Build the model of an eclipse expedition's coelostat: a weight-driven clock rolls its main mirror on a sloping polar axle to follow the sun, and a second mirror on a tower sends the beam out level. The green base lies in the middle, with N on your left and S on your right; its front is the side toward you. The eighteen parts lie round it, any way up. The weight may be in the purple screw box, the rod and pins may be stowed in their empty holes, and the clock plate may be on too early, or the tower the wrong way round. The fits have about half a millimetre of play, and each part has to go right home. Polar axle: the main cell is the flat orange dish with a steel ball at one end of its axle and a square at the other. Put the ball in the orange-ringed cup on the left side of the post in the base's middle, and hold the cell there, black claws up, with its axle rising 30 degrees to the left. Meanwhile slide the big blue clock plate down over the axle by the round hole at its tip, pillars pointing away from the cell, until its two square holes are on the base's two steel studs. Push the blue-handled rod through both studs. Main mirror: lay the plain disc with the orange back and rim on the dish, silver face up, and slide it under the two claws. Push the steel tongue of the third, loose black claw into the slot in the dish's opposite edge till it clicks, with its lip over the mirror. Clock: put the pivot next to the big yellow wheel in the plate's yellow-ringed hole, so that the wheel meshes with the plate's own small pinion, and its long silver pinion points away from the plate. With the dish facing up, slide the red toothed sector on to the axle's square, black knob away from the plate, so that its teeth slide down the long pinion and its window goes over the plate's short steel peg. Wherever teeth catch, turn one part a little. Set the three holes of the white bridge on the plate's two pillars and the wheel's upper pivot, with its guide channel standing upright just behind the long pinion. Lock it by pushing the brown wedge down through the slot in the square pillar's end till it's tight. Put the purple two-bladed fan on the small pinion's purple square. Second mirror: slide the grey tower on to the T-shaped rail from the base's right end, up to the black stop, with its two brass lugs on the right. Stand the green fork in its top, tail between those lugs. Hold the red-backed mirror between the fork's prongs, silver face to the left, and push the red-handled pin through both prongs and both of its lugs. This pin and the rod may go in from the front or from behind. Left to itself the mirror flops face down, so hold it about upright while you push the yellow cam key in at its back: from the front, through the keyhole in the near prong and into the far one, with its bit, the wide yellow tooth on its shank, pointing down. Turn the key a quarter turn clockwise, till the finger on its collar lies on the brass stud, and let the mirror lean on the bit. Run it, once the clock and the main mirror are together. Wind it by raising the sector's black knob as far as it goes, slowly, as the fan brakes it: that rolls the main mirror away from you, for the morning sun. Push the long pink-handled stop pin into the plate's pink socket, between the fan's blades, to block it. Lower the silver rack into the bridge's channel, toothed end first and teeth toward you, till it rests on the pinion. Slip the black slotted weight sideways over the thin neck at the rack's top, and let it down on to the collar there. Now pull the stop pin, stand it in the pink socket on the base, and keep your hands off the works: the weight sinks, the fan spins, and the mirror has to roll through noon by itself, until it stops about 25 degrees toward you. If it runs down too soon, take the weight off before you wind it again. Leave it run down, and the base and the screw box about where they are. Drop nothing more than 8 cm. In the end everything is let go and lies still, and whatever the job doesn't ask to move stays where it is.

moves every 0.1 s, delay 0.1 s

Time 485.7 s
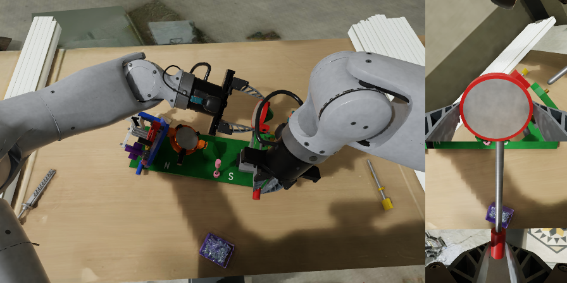C562 R522626287471593479595526483014e610565264 L528620329595525484471563428065e419576284

hold
L499502500
L500503500
L500504500
L500504500
L500503502
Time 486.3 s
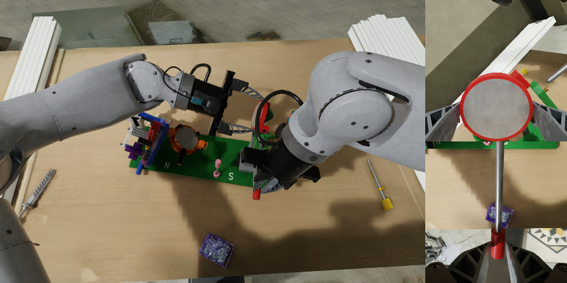C562 R522626287471593479595526483014e610565264 L528621329595525484471563428065e419577284

L500503503e498509501
L500502502e497510500
L499500502
L499501501
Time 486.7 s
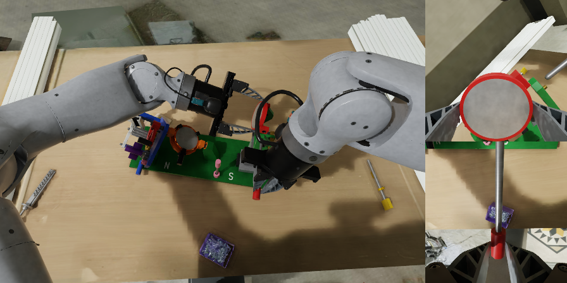C562 R522626287471593479595526483014e610565264 L528622329595525483471563428065e418579285

L499503501
L499503501501500500490
L499504500503500500490
L500504500503499500490
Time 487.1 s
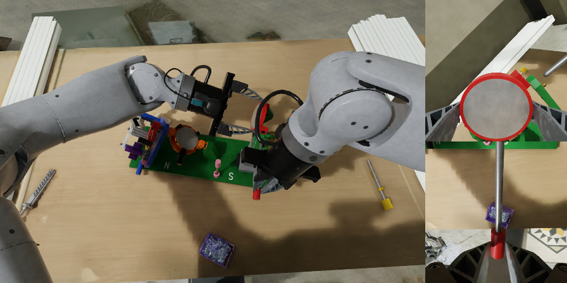C562 R522626287471593479595526483014e610565264 L528623330595525484471564429065e418580285

L500504499503500499490e495509498
L499503500e495510498
L499502501502499499490
L499502501504499500490
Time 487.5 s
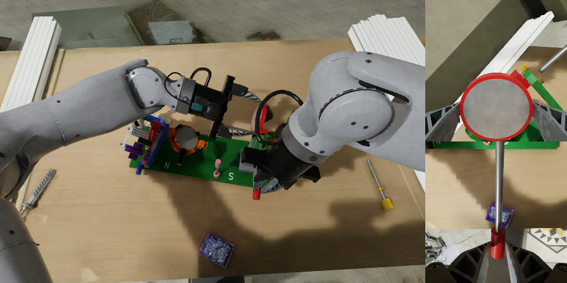C562 R522626287471593479595526483014e610565264 L528625329596525484471567431065e417582284

L499503500
L500503500
L500503500
L499504500e498509499
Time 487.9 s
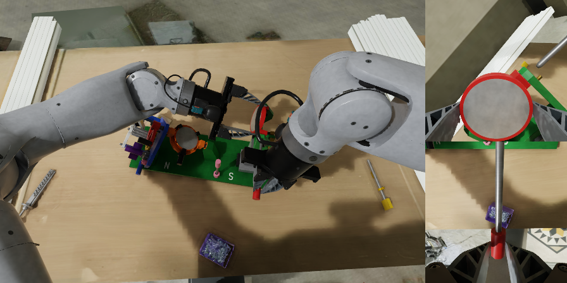C562 R522626287471593479595526483014e610565264 L528626329596526486471569433065e417583284

L499503500e497510499
hold
L500499502
hold
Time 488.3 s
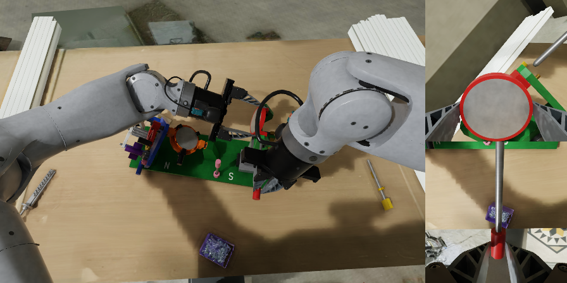C562 R522626287471593479595526483014e610565264 L528627329596526485471569433065e416585284

hold
hold
hold
R501500501
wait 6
R500501502
R501501503
R501500503
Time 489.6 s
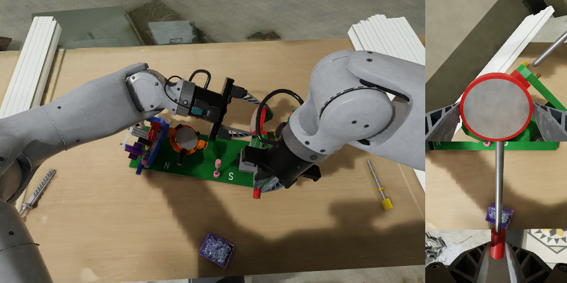C562 R522626288470593479595526483014e610565263 L528627329596526486472569433065e416585284

R500500502
R500501502e496490499
R500501502e496488498
R501499504
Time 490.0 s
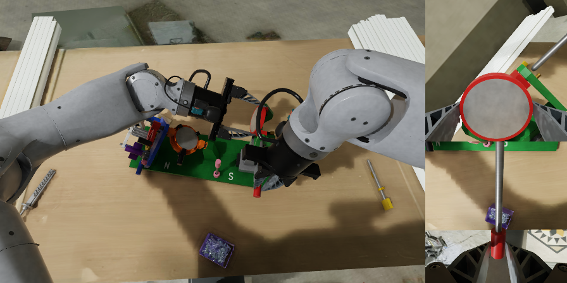C562 R522626289470593478595526483014e610564263 L528627329596526486472569433065e416585284

R500499504
R500499504
R500499504
R500500504e496490499
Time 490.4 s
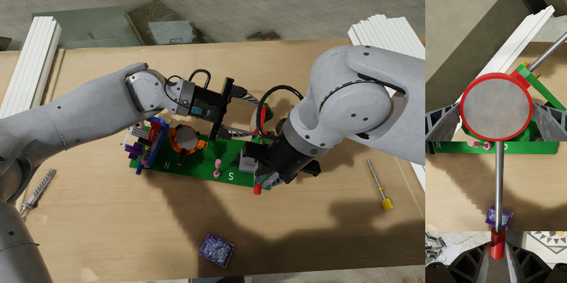C562 R523626290470593479595526483014e609562263 L528627330596526486472569433065e416585284

R500501502e495489498
R501500503
R501499503
R500499503
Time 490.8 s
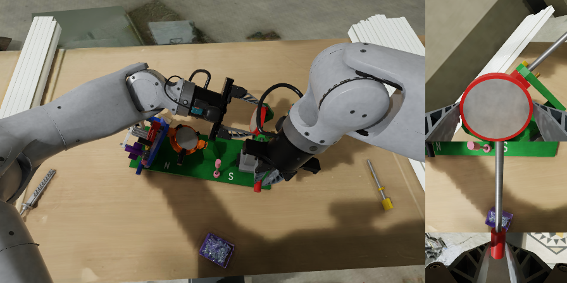C562 R523626291470593479595526483013e608559263 L528627330596526486472569433065e416585284

R500500503
R500500503e495491499
R500500503e495490499
R501500504
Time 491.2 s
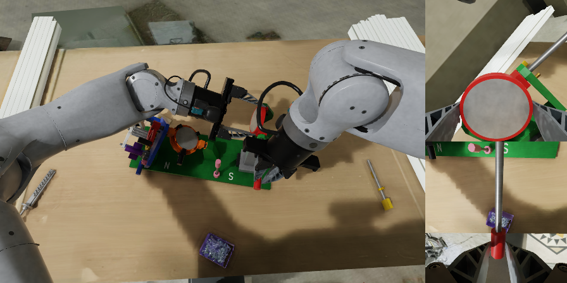C562 R523626293470593479595526483014e607558263 L528627329596526486471569433065e416585284

R501500504
R501500504
R500500504
R500500504e495492500
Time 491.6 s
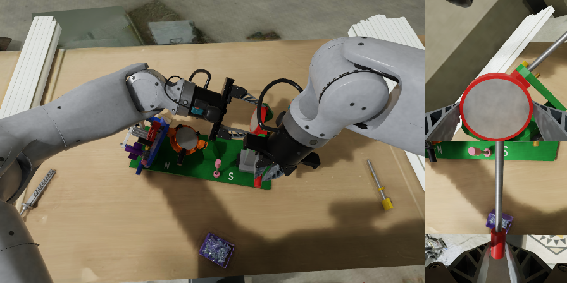C562 R523626294470593479595526483014e607557263 L528627329596526486472569433065e416585284

R501500504e495491499
R501499504
R500499504
R500500504
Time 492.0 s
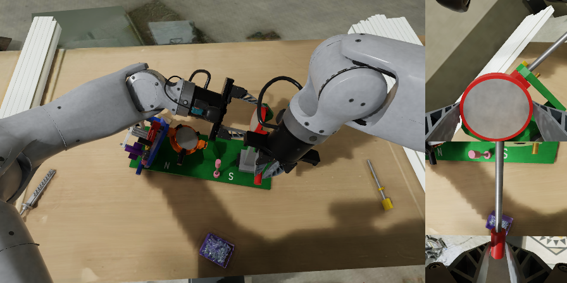C562 R523626295470593479595526483014e606555263 L528627329596526486472569433065e416585284

R500500503
R501500503
R501500503e495493499
R500500504e494491499
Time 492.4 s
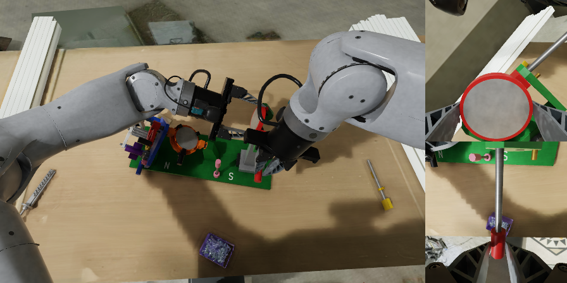C562 R524626296470593479595527483014e605554263 L528627329596526486472569433065e416585284

R501499504
R501499504
R500500504
R500500504
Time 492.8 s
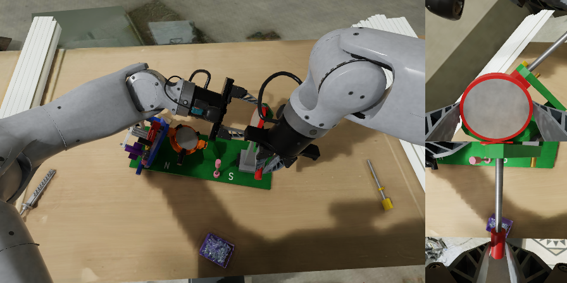C562 R524626298470593479595526483014e604553263 L528627329596526486472569433065e416585284

R500500503
R500500503
R501500503
R501500504e495494500
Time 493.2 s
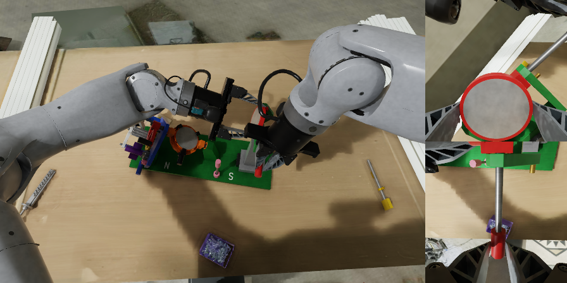C562 R524626299470593479595526483014e603552264 L528627329596526486472569433065e416585284

R500500504e494493500
R501500504
R500500503
R500499504
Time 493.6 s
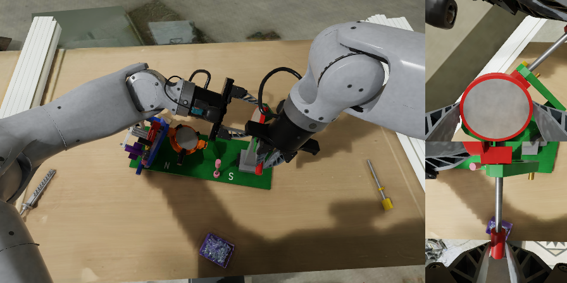C562 R524626301471593479595526484014e602551264 L528627329596526486471569433065e416585284

R500500503
R500500503
R500500503
R500500503
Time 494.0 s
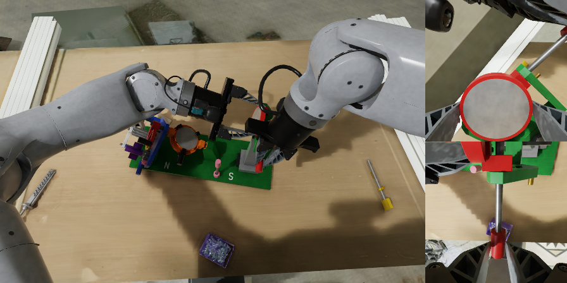C562 R524626302470593479595526483014e602551264 L528627329596526486472569433065e416585284

R500500503
R500500504
R501500504e495494501
R500500503e495494500
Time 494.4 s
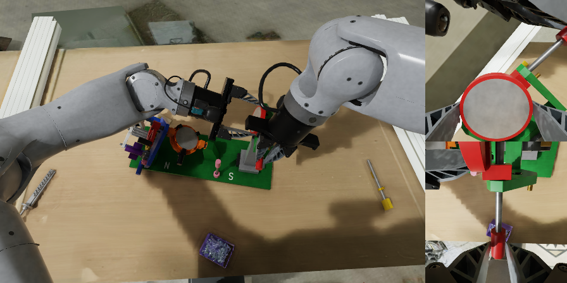C562 R525626303470593479595526483014e601551265 L528627329596526486471569433065e416585284

R501500503
R500500503
R500500504
R500500504
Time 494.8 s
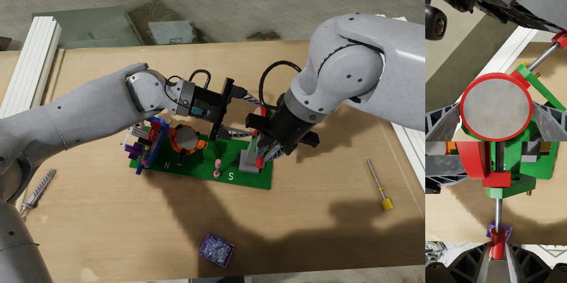C562 R525626304471593479595526483014e600549265 L528627329596526486472569433065e416585284

R500500503
R500500503
R500500503
R500500503
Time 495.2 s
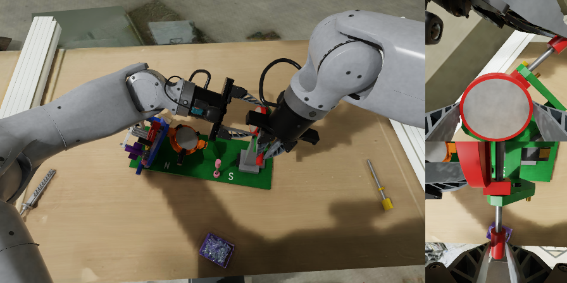C562 R525626306471593479595526483014e600549266 L528627329596526486472569433065e416585284

R500500503
R500500503
R500500503
R500500503
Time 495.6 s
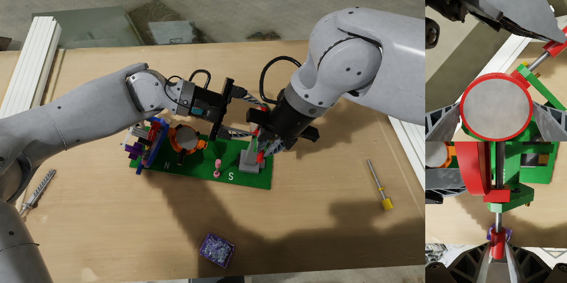C562 R525626307471593479595526483014e599549266 L528627329596526486472569433065e416585284

R500500503
R500500503
R500500503
R500500504
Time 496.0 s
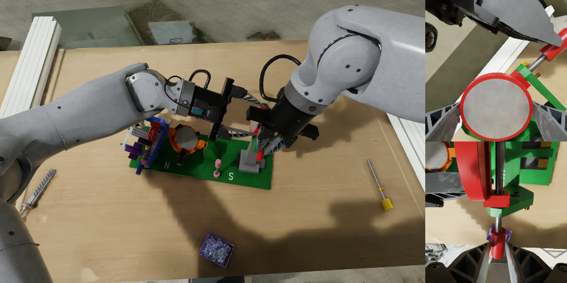C562 R526626308470593479595526484014e599549267 L528627330596526486472569433065e416585284

R501500504
R500500500
hold
hold
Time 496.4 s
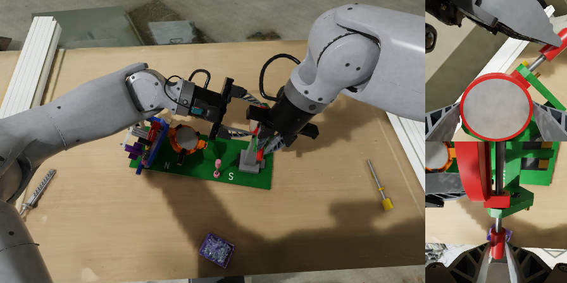C562 R525626308470593478595526484014e598550267 L528627330596526486472569433065e416585284

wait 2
R501500503
R501500504
R501499505
R501500505500500500490
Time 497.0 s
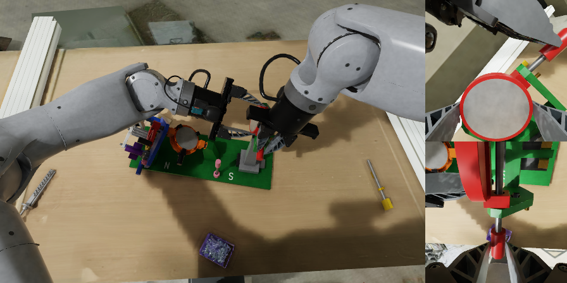C562 R526626309471593478595526484014e598549267 L528627330596526486472569433065e416585284

R500500500
R500500500
R500499500
hold
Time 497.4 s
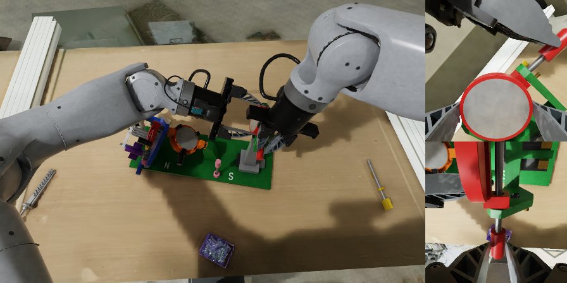C562 R526626309471593478595526484013e598549267 L528627330596526486472569433065e416585284

hold
R500499502
R501499503
R501499504
R501499505
R500500503
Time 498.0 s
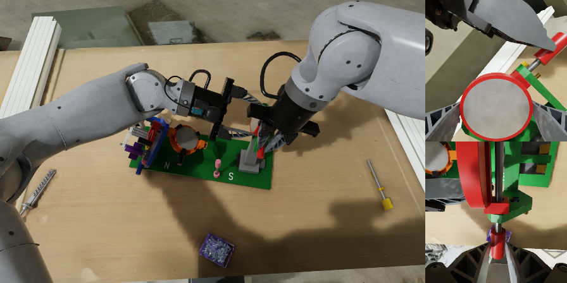C562 R526626310471593479595526484013e598549267 L528627329596525486472569433065e416585284

R500500503
R500500503
R500500504
R500500503
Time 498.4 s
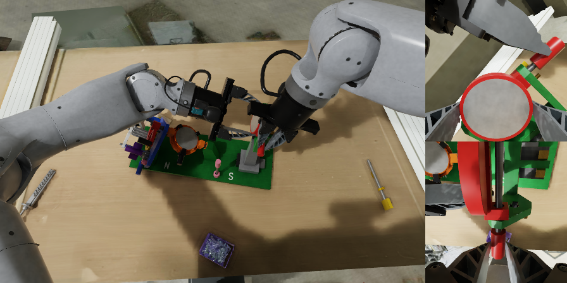C562 R526626311471593479595526484013e598550268 L528627329596526486472569433065e416585284

R500500502
R500500502
R500500503
R500500503
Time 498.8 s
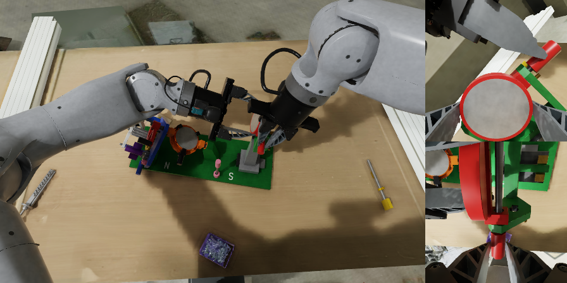C562 R526626312471593479595526484013e597550268 L528627329596526486472569433065e416585284

R500500503
R500500503
R500500502
hold
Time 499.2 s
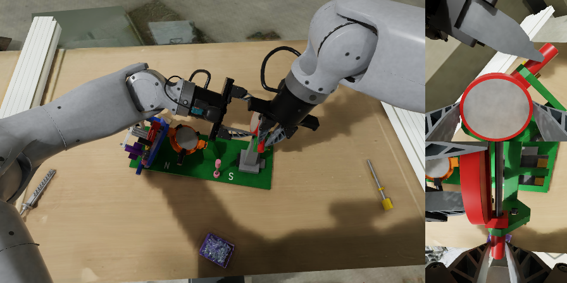C562 R526626313470593479595526484013e597550269 L528627330596526486472569433065e416585284

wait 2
R500499501500500500525
R500499500500500500525
R502494501500499500519
R503488501
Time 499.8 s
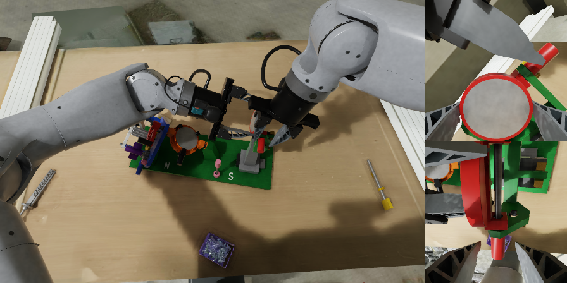C562 R527625314471593479595526484035e597550269 L528627330596526486471569433065e416585284

R503485503
R503484503
R504482503500500501510
R505480504500500501510
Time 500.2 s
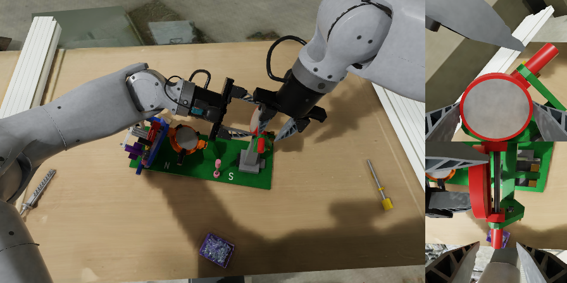C562 R529620315471593478595526484038e596548268 L528627329596526486471569433065e416585284

R506479505501500500510
R506479505501500500505
R502487503
R500495501e496494498
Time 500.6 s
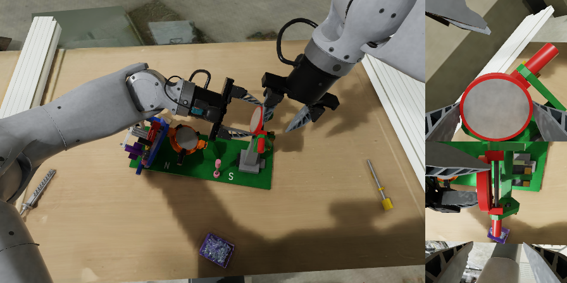C562 R531612317470593478595526483050e596546266 L528627329596526486471569433065e416585284

R499499498e496495499
hold
hold
R499500498
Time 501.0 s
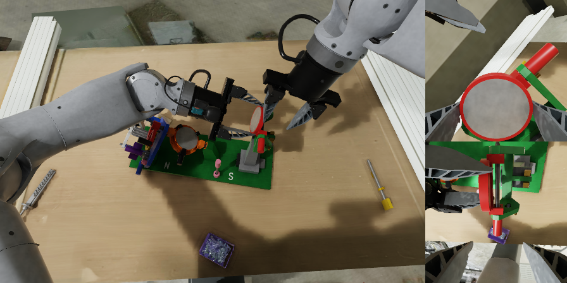C562 R531612317470593479595527484050e595545266 L528627329596526486471569433065e416585284

R499500499
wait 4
R501501498499501499500e498498500
R505503495496505497500e496493497
R511504490492510495500e492487493
